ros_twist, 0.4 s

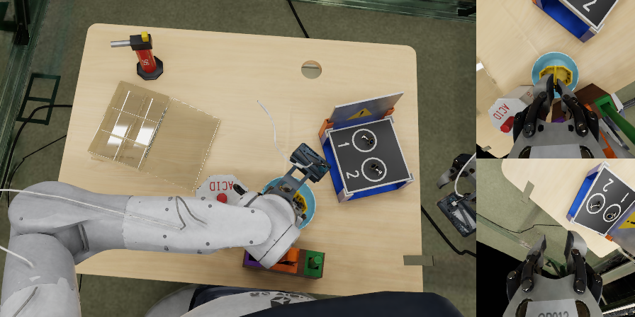R 357 -328 171, -8 23 -97, 75 66 10, 36. L 329 -38 98, 39 -27 -88, -59 -81 -2, 3. Camera 125 50 1030, 29 2 -96, 8 -100 0

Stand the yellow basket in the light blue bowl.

right_twist: {linear: {x: 0.000, y: 0.000, z: 0.000}, angular: {x: 0.00, y: 0.00, z: 0.00}}
right_gripper: {position: 0.036}
left_twist: {linear: {x: 0.000, y: -0.001, z: -0.041}, angular: {x: 0.02, y: -0.03, z: -0.01}}
left_gripper: {position: 0.000}
